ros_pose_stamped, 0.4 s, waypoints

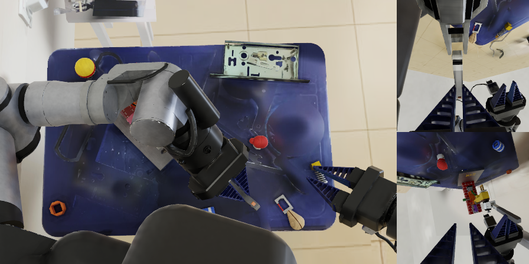R 288 -188 229, 22 82 -52, -91 37 20, 24. L 213 -66 244, -27 -58 -77, 89 -45 2, 12. Camera 138 -1 1166, 18 5 -98, 28 -96 0
right_pose: {position: {x: 0.2882, y: -0.1880, z: 0.2294}, orientation: {x: -0.447, y: 0.750, z: 0.342, w: 0.348}}
right_gripper: {position: 0.0239}
left_pose: {position: {x: 0.2126, y: -0.0661, z: 0.2442}, orientation: {x: 0.802, y: 0.491, z: -0.286, w: 0.187}}
left_gripper: {position: 0.0118}

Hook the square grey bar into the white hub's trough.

right_pose: {position: {x: 0.2875, y: -0.1876, z: 0.2299}, orientation: {x: -0.443, y: 0.750, z: 0.345, w: 0.349}}
right_gripper: {position: 0.0243}
left_pose: {position: {x: 0.2153, y: -0.0612, z: 0.2422}, orientation: {x: 0.804, y: 0.487, z: -0.289, w: 0.183}}
left_gripper: {position: 0.0000}
